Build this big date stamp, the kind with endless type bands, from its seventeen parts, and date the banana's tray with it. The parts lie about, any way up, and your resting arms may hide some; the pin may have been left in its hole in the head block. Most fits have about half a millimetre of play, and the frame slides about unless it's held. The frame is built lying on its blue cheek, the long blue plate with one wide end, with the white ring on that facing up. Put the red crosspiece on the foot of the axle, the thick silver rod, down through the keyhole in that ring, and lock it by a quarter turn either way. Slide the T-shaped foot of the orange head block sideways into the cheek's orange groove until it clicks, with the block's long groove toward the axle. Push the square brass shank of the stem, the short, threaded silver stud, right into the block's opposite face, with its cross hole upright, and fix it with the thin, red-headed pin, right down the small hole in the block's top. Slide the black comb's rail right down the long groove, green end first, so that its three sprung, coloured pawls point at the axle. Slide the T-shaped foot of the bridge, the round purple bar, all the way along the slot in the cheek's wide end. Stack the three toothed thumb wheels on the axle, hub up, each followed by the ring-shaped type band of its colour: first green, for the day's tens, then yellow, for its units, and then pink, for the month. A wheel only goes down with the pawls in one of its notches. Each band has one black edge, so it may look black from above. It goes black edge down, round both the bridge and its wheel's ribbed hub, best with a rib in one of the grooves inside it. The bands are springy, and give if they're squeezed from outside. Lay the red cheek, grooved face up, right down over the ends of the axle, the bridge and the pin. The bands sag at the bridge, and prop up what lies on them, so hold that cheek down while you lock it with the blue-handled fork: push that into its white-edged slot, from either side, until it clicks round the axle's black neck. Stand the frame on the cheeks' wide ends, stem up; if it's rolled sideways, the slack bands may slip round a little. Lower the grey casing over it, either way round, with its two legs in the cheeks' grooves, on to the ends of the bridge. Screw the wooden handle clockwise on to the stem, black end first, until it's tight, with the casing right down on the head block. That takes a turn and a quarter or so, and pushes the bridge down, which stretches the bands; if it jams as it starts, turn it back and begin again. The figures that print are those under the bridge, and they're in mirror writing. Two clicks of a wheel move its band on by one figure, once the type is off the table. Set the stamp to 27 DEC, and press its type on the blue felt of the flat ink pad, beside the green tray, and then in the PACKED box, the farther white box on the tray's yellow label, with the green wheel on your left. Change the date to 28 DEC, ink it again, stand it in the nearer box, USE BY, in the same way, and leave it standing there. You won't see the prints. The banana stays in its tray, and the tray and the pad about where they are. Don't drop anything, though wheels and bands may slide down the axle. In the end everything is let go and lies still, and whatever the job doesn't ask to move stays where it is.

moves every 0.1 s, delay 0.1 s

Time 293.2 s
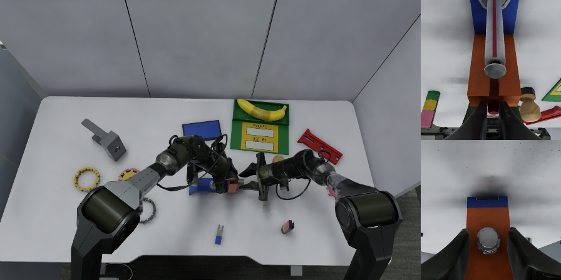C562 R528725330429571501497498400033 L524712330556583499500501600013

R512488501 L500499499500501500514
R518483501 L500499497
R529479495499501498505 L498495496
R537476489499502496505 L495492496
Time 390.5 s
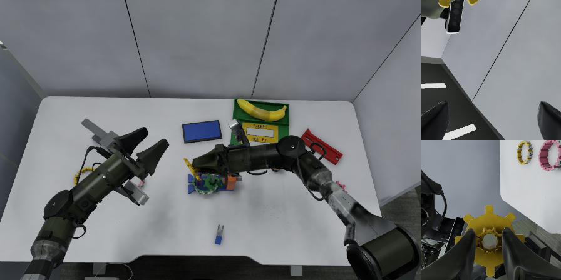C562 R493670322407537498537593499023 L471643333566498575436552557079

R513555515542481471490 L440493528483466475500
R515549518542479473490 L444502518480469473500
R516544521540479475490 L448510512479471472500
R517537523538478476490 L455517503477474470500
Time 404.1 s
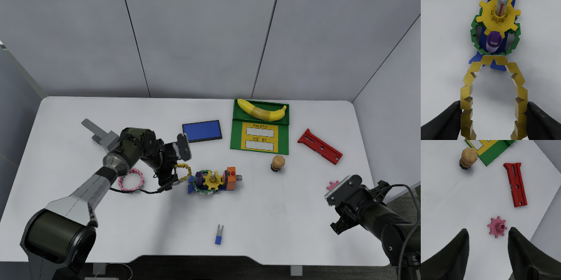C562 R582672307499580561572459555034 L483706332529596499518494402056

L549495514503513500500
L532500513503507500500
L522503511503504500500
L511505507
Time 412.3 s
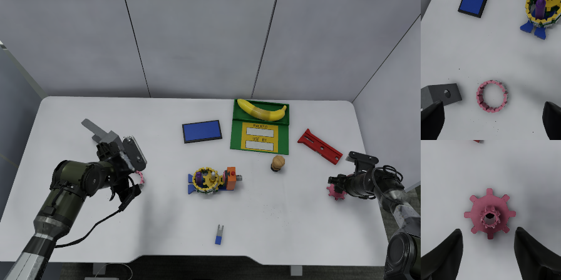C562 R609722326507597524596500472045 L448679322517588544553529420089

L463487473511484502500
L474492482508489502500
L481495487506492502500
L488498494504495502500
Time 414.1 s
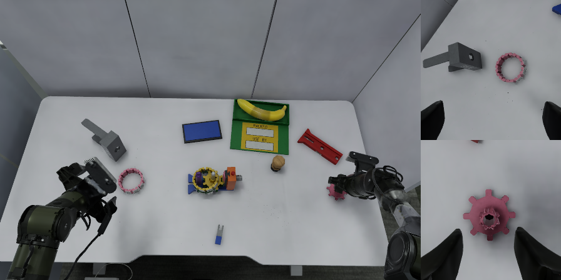C562 R609723326507597525596500471045 L435674312506581558566540436089

R501515505
R501516505
R500510504
R500508503
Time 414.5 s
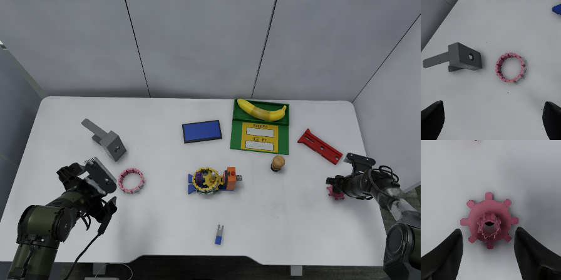C562 R610728327507597524596500471045 L435674312506581558566540436089

R500507503
R500508503
R500508503
R500508503
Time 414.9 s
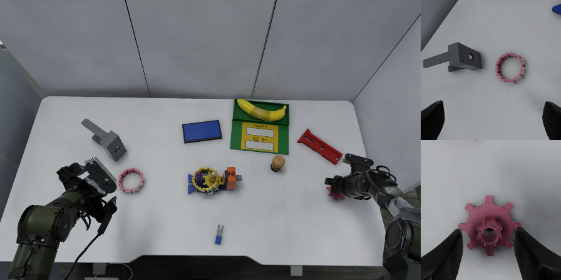C562 R610731328507597525596500471045 L435674312506581558566540436089

R500508503
R500506502
R500503502
R500501501500500499460
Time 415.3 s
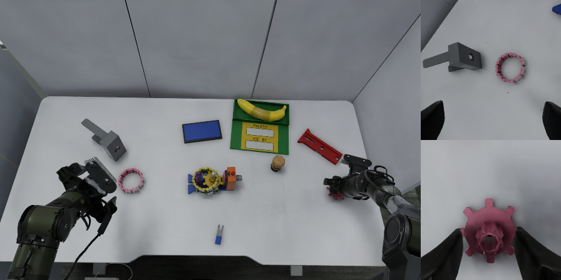C562 R610733329507597524596500471045 L435674312506581558566540436089

R500500501500500499460
R500499501500500500470
R500499501500500500479
R499500501500499500479
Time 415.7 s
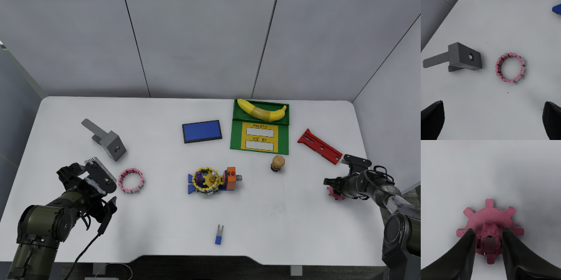C562 R610733329507597524596500471023 L435674312506581558566540436089

R499500501500500500479
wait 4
R500497500
R500494500
R499484501500499500490
R498475502
R488467511502493499490
R478463520502488499490
R463465528503482499490
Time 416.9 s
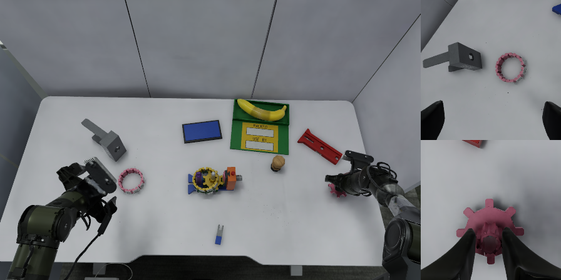C562 R609727331507597524596500474023 L435674312506581558566540436089

R454468532503478499490
R439469534503473499490
R429468535503470499490
R420471529502467499490
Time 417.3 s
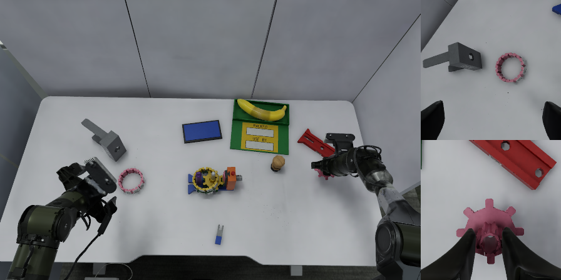C562 R594716343502596529600498499023 L435674312506581558566540436089

R416474522501467499490
R413477512500466499490
R411479505499466500490
R411482494498466500490
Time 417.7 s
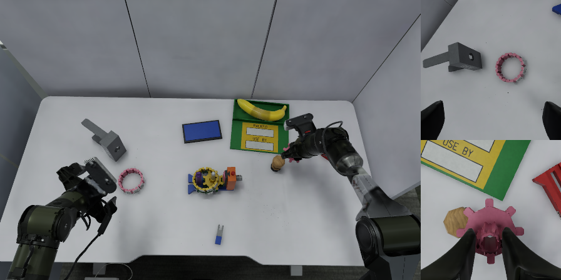C562 R566708352492595530593497536023 L435674312506581558566540436089

R410484487498466499490
R412487477497466499490
R414489470497466499490
R423491465496468499490
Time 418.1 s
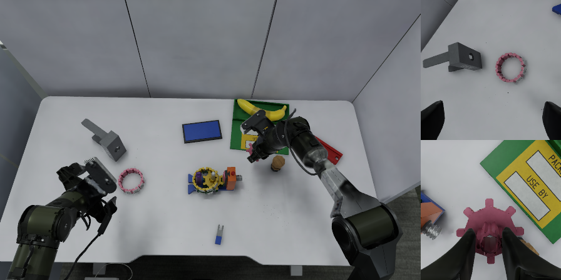C562 R537704350482596523573497569023 L435674312506581558566540436089

R430493463496470499490
R446494467497476499490
R459496471497481499490
R472499478498487499490
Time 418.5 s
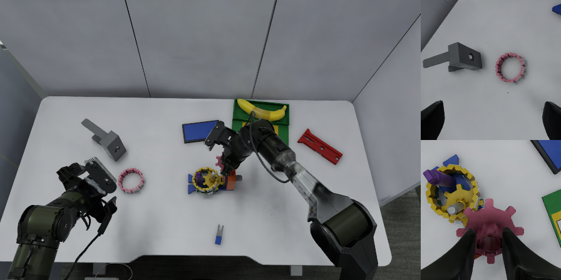C562 R514703340478597513548499588023 L435674312506581558566540436089

R480501483498491500490
R487504489499495500490
R492505493
R496504496
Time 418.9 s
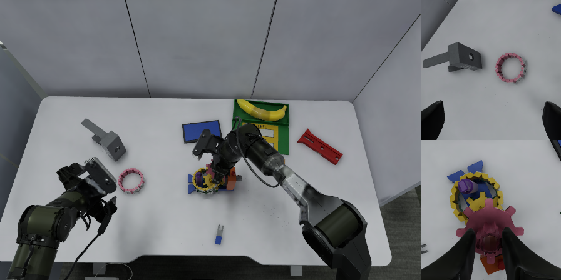C562 R508704336478597509539500592023 L435674312506581558566540436089

R497503498
R498502498
R498500498
R498500498
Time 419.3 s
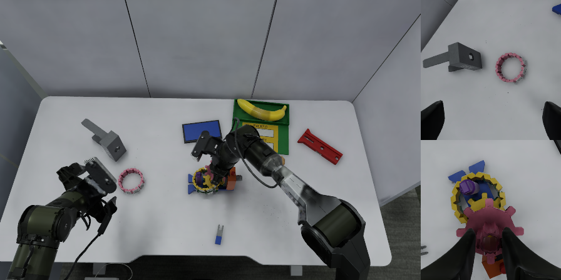C562 R508705336478597509539500592023 L435674312506581558566540436089

R498499498
R498499498
R498499498
R498499498
R499498499
R500498500
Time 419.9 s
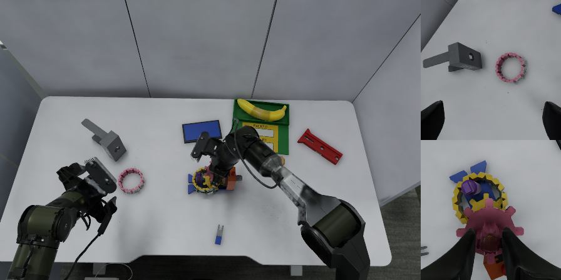C562 R507706335478597509539501592023 L435674312506581558566540436089

R500498500
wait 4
R498500499
R496503497
R497505497
R498505498
R499505500
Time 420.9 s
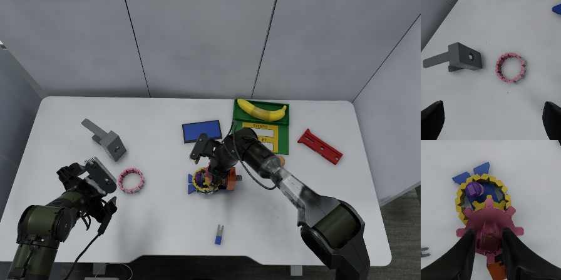C562 R506707334477597509538500593023 L435674312506581558566540436089

R499505501
R499506500
R500507500
R500509500
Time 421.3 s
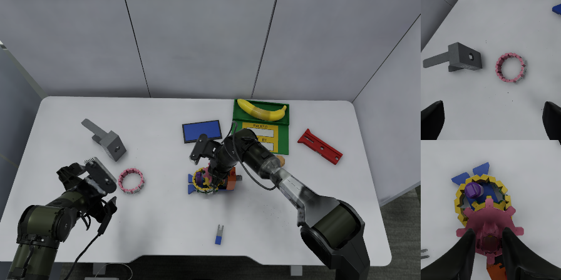C562 R506707334477597509538500593023 L435674312506581558566540436089

R500511500
R500510500
R500512501
R500513501
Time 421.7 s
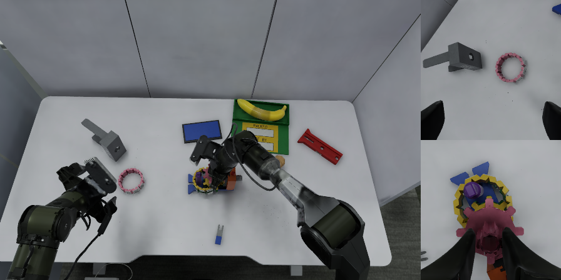C562 R506709334477597510538500592023 L435674312506581558566540436089

R500513500
R501513500
R501514501
R500513501
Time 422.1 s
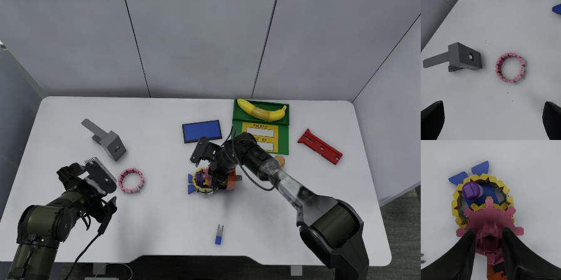C562 R506711334477597510538500592023 L435674312506581558566540436089

R500514501
R501514500
R501513500
R501513500
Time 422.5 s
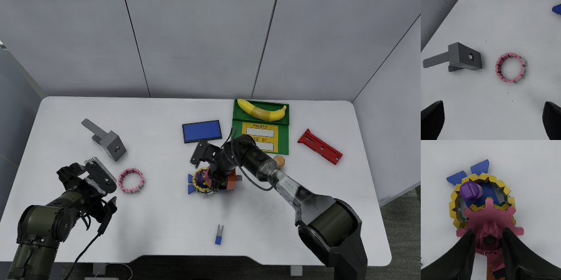C562 R506714334477597510538500592023 L435674312506581558566540436089

R501514501
R501513501
R501511501
R501508500
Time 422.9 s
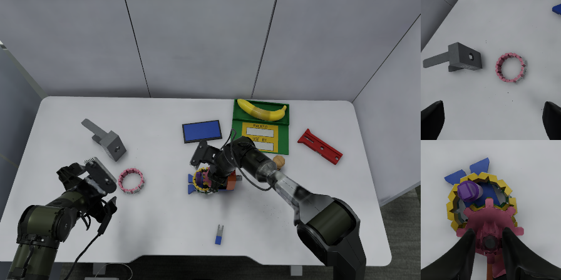C562 R506716334477597510538500592023 L435674312506581558566540436089

R501506500
R501506500
R501506500
R501505500
R501503500
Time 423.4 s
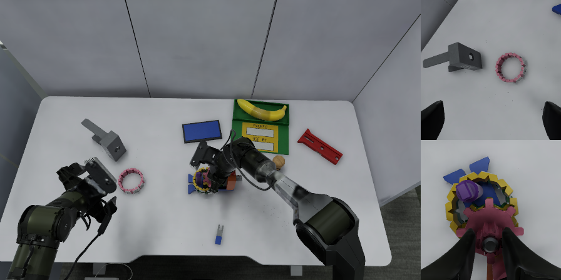C562 R506717334477597509538500592023 L435674312506581558566540436089

hold
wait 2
R500500500500501500514 L501505505498500499500
R500500500500501500512 L503511510496501498500
R500500500500500500510 L505528523491501496505
